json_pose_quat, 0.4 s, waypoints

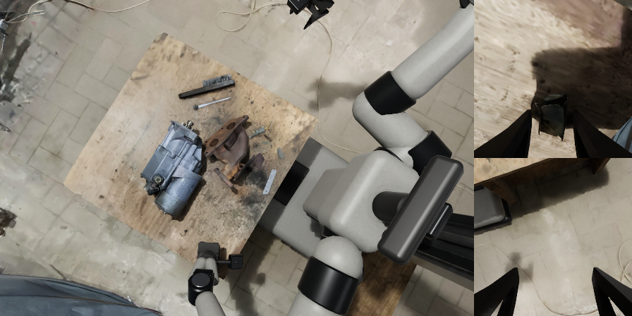R 372 -392 181, 11 41 -91, 96 -27 0, 61. L 196 378 16, 1 0 -100, -50 87 -1, 34. Camera 258 120 1021, 4 -6 -100, -83 -56 0
{"right": {"position": [0.372, -0.392, 0.181], "rotation": [0.133, -0.778, -0.590, -0.173], "gripper": 0.061}, "left": {"position": [0.196, 0.378, 0.016], "rotation": [0.003, -0.258, 0.966, -0.002], "gripper": 0.034}}

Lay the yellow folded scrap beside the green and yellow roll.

{"right": {"rotation": [0.134, -0.777, -0.590, -0.173], "gripper": 0.062}, "left": {"position": [0.191, 0.351, 0.053], "rotation": [0.001, -0.206, 0.978, -0.003], "gripper": 0.036}}
